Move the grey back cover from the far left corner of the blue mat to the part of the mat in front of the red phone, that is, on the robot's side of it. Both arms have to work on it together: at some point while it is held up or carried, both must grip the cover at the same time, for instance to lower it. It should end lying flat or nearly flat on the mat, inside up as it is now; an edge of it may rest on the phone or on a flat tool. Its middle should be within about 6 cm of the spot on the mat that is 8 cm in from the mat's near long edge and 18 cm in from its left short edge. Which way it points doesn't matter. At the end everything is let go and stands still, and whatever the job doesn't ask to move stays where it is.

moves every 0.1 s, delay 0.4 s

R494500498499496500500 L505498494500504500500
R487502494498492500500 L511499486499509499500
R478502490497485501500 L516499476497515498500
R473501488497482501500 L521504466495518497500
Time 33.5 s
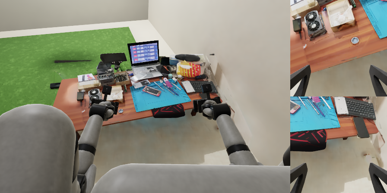C547 R586655384512565575598480502089e574603266 L448659383488568573598521496089e454603267

R473503485496481500500 L521502464495519497500
R472505484496481500500 L521501465496519497500
R473504484496481501500 L522500465496519498500
R473502486496481501500 L523500464496520498500
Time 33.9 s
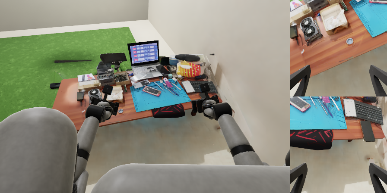C547 R581653384502566575597480516089e578602265 L452654379499567574596521482089e448603262

R472501487497481501500 L523498466496520497500
R472499488497481500500 L521498466496519497500
R473497489497481500500 L522498466496519498500
R473497489498481500500 L521497466497519498500
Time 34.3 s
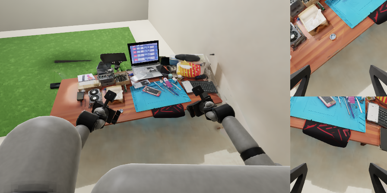C547 R570655378482571568589482542089e586599262 L459652367519570569588519457089e437599252

R474498488498481500500 L520496466497519497500
R474499488497481500500 L520497465496519497500
R475499488497481500500 L521497465496520498500
R476500488497481500500 L521496466496520498500
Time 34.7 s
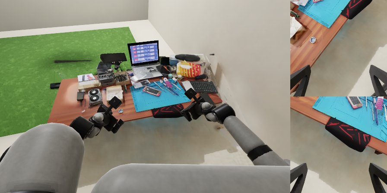C547 R559655374464574558575486564089e592595263 L468650354539571558573515434089e428593246

R475501487497481500500 L520496467496519498500
R474501488497481500500 L520495466497519498500
R474500488497481500500 L521495466497519497500
R474499488497482500500 L521495465496519497500e486478507
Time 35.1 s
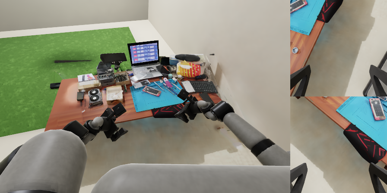C547 R546653369448575541552490585089e595590267 L477647341556572541550511414089e420584243

R471498488497481501500 L520495466496519498500e487478510
R472499489497482501500 L519495467496519499500
R482500493498489500500 L511495482498512499500
R484499493499491500500 L509496485499510499500
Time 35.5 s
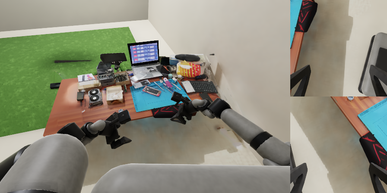C547 R539654365441577525531493595089e595587272 L483644331565571526529508405089e415578243

R484500491498490500500 L510497483498511499500
R484501491498490501500 L510496483498510499500e496490508
R486500494499491501500 L508496487499508500500e496489509
R490501495499494500500 L504497493500506500500
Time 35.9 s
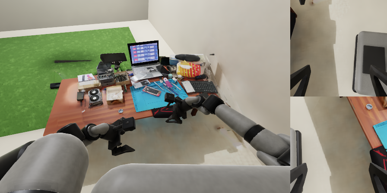C547 R530653362437577509511497599089e593585277 L490642320570571508508504400089e412572246

R490501495499495500500 L504497495501505500500
R491501494499495501500 L504499492499505500500
R491501493499495501500 L506499490499505499500
R491502494499495500500 L506498491499505499500e498493507
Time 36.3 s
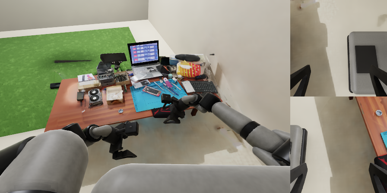C547 R526653360436577502501499600089e591585279 L493641315571570500498502400089e411570248

R490501494499495500500 L505498491499505500500e498491508
R491501495499496501500 L501498496500504501500
R494501496499497501500
R496502496
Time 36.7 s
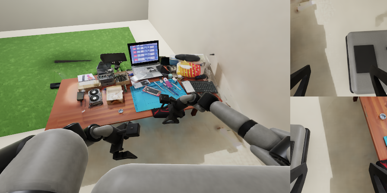C547 R524653359436577497495500600089e590584281 L496640312572569494491501400089e411569249

R497501497
R496501497
R497501497
R497501497
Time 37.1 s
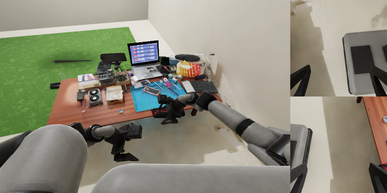C547 R522653359436577494492501600089e589584282 L496640311572569493488501401089e410567250

R498502497
R499501498
hold
hold
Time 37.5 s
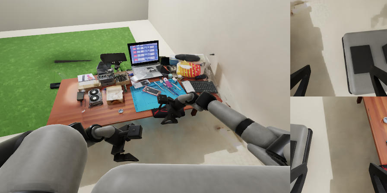C547 R522653359436577494491500600089e588584282 L496640311571570492488501401089e410567250

B505498501
B509497503
B514495504
B517494505
B518494505
B518494506
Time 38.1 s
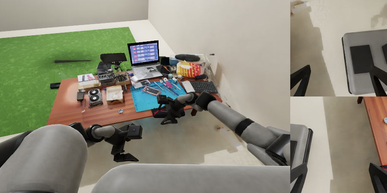C547 R522653358436577494491500600089e588584283 L496640311571570492487501401089e411567251

B518494506
B518494506
B518493506
B518493505
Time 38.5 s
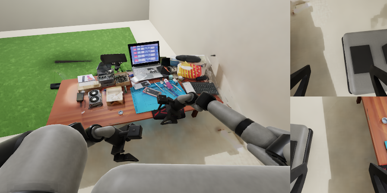C547 R522653358436577494491500600089e588584282 L496640311571570492487501401089e410567250

B518493505
B518494505
B518494506
B518494506
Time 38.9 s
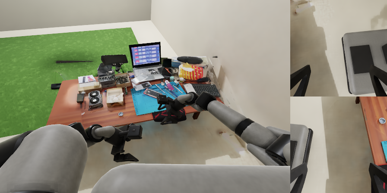C547 R522653358436577494491500600089e588584282 L496640311571570492487501401089e410567250

B518494506
B518493506
B518493505
B518493505
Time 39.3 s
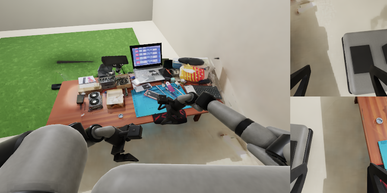C547 R522653358436577494491500600089e588584282 L496640311571570492487501401089e410567250

B518494505
B518494506
B518494506
B518494506
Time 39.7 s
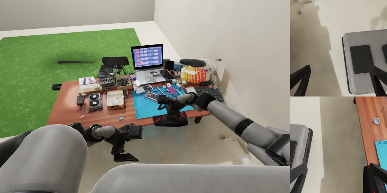C547 R522653358436577494491500600089e588584282 L496640311571570492487501401089e410567250

B518494505
B518494505
B518493506
B518493506
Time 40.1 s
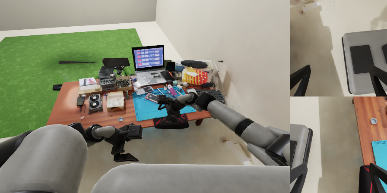C547 R522653358436577494491500600089e588584282 L496640311571570492487501401089e410567250

B518493506
B518494505
B518494505
B518494506
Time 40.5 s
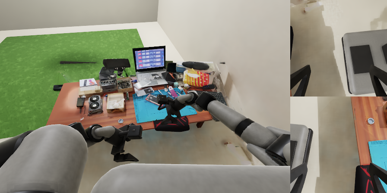C547 R522653358436577494491500600089e588584282 L496640311571570492487501401089e410567250

B518494506
B518493506
B518493505
B518493505
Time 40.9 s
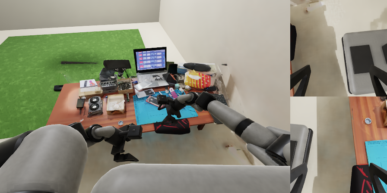C547 R522653358436577494491500600089e588584282 L496640311571570492487501401089e410567250

B518494505
B518494506
B518494506
B518494506
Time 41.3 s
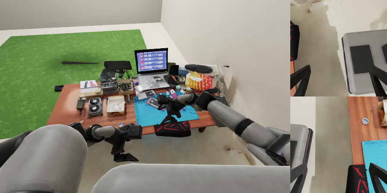C547 R522653358436577494491500600089e588584282 L496640311571570492487501401089e410567250

B518493506
B518493505
B518493505
B518494506
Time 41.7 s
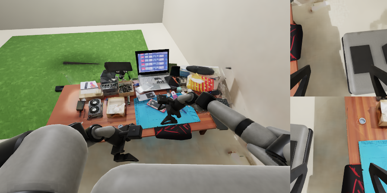C547 R522653358436577494491500600089e588584282 L496640311571570492487501401089e410567250

B518494506
B518494506
B518493506
B518493505
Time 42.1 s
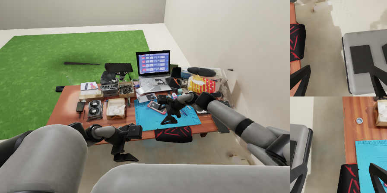C547 R522653358436577494491500600089e588584282 L496640311571570492487501401089e410567250

B518493505
B518494505
B518494506
B518494506
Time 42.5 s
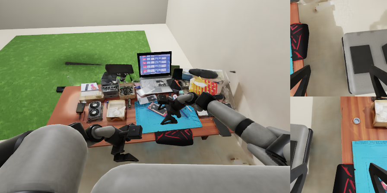C547 R522653358436577494491500600089e588584282 L496640311571570492487501401089e410567250

B518494506
B518493505
B518493505
B518493506
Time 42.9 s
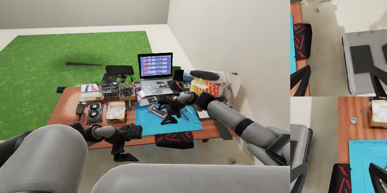C547 R522653358436577494491500600089e588584282 L496640311571570492487501401089e410567250

B518494506
B518494506
B518494506
B518493505
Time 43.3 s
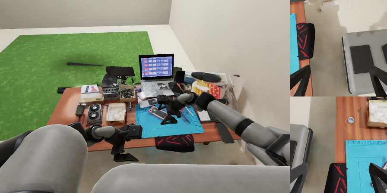C547 R522653358436577494491500600089e588584282 L496640311571570492487501401089e410567250

B518493505
B518493505
B518494506
B518494506
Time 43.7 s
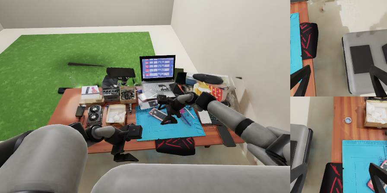C547 R522653358436577494491500600089e588584282 L496640311571570492487501401089e410567250

B518494506
B518494506
B518493505
B518493505
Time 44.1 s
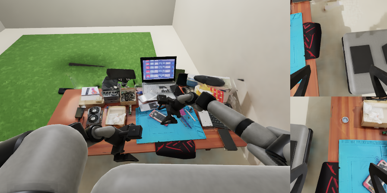C547 R522653358436577494491500600089e588584282 L496640311571570492487501401089e410567250

B517493505
B517494506
B517494506
B518494506
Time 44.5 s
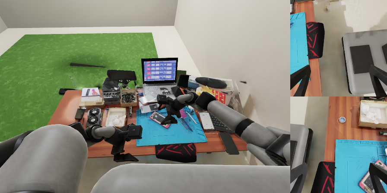C547 R522653358436577494491500600089e588584282 L496640311571570492487501401089e410567250

B518493506
B518493505
B518493505
B518494505
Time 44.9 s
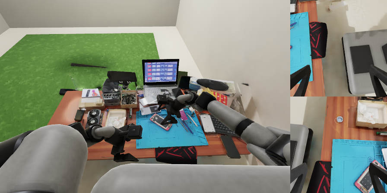C547 R522653358436577494491500600089e588584282 L496640311571570492487501401089e410567250

B518494506
B518494506
B518493506
B518493506
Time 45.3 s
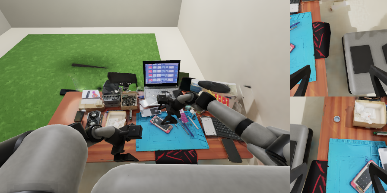C547 R522653358436577494491500600089e588584282 L496640311571570492487501401089e410567250

B518493505
B518494505
B518494506
B518494506
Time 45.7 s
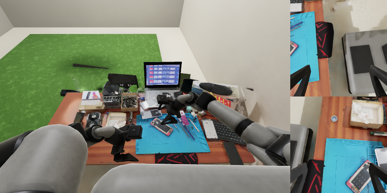C547 R522653358436577494491500600089e588584282 L496640311571570492487501401089e410567250

B518493506
B518493505
B518493505
B518494505
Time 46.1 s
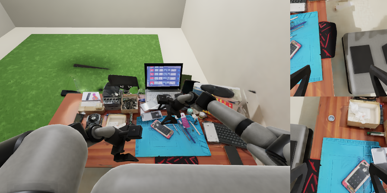C547 R522653358436577494491500600089e588584282 L496640311571570492487501401089e410567250

B518494506
B517494506
B517493506
B517493506
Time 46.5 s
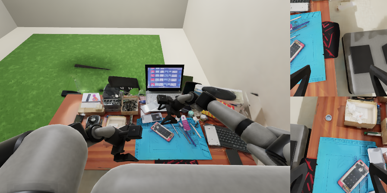C547 R522653358436577494491500600089e588584282 L496640311571570492487501401089e410567250

B518493505
B518494505
B518494505
B518494506
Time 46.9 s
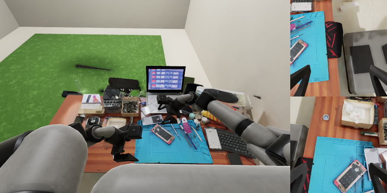C547 R522653358436577494491500600089e588584282 L496640311571570492487501401089e410567250

B518493506
B518493506
B518493506
B518494506
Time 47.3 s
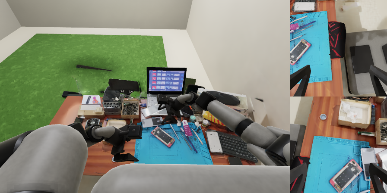C547 R522653358436577494491500600089e588584282 L496640311571570492487501401089e410567250

B518494505
B518494505
B518493506
B518493506
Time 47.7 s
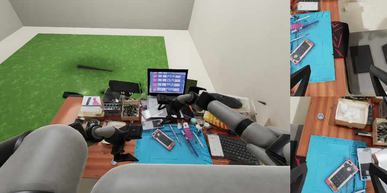C547 R522653358436577494491500600089e588584282 L496640311571570492487501401089e410567250

B518493506
B517494506
B517494505
B517494505
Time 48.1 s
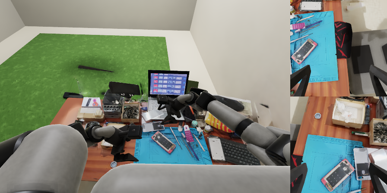C547 R522653358436577494491500600089e588584282 L496640311571570492487501401089e410567250

B518494505
B518493506
B518493506
B518493506
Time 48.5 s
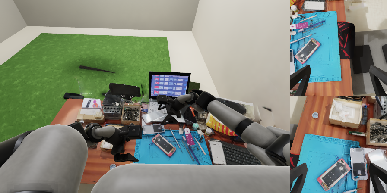C547 R522653358436577494491500600089e588584282 L496640311571570492487501401089e410567250

B518494506
B518494505
B518494505
B518494505
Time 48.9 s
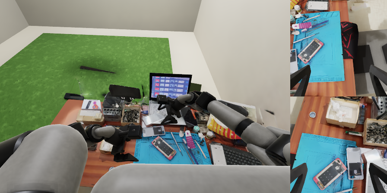C547 R522653358436577494491500600089e588584282 L496640311571570492487501401089e410567250

B518494506
B518494506
B518494506
B518494506
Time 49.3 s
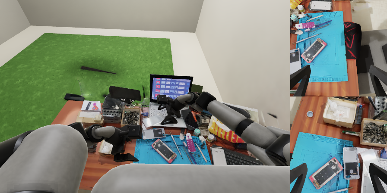C547 R522653358436577494491500600089e588584282 L496640311571570492487501401089e410567250

B518494505
B518494505
B518495505
B518495506
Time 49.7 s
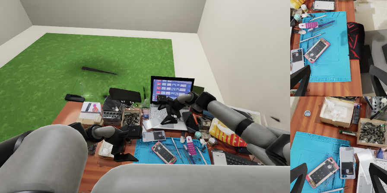C547 R522653358436577494491500600089e588584282 L496640311571570492487501401089e410567250

B518495506
B513496504
B509498502
hold
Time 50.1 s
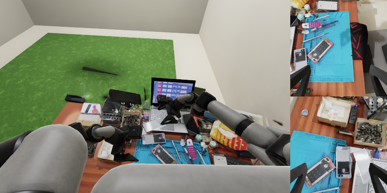C547 R522653358436577494491500600089e588584282 L496640311571570492487501401089e410567250

hold
hold
hold
hold
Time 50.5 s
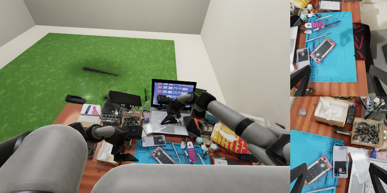C547 R522653358436577494491500600089e588584282 L496640311571570492487501401089e410567250

R500507500e500507500 L500507500e500507500
R500514500e500514500 L500514501e500514500
R499518499e502519500 L500518500e499519500
R500522499e503523500 L499520501e498522501
R499522498e504524501 L499521500e497522501
R500522499e506525501 L500521499e497523501
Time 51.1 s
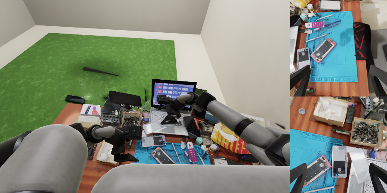C547 R522653359436577494491500600089e588585282 L496641311571570492487501401089e411568250

R499523499e504525501 L500522499e497523501
R501523501e503524501 L501522500e499523501
R501521501e504523501 L500521500e498523501
R500521501e504524501 L500521501e498523501
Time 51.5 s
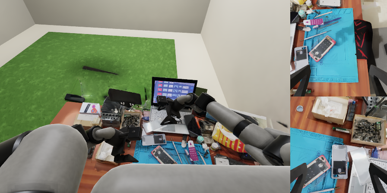C547 R521654358436577494490500600089e587585282 L496642311571570492487501401089e411569250

R499522500e503524500 L501522500e498523501
R500521500e505523501 L500521499e498522501
R500522500e505524501 L499521501e497523501
R500523499e504525500 L500522500e498524501
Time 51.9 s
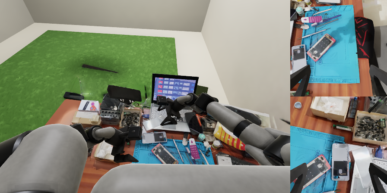C547 R521654358436577493490501600089e587585282 L496641311571570492487501401089e411568250

R501521501e505524501 L500521501e497523501
R500521501e506525501 L500522499e497524501
R500522500e504525501 L500522499e497524501
R501522501e503523501 L500522500e498523501
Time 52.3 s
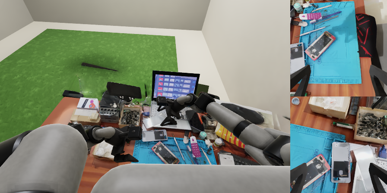C547 R521655358436577493490500600089e587586282 L496642311571570492487501401089e411569250

R502521501e504522501 L500521500e498522501
R500522501e504524501 L500522499e498523501
R499522500e503524501 L501523498e498523500
R500521501e504523501 L500521500e498523501
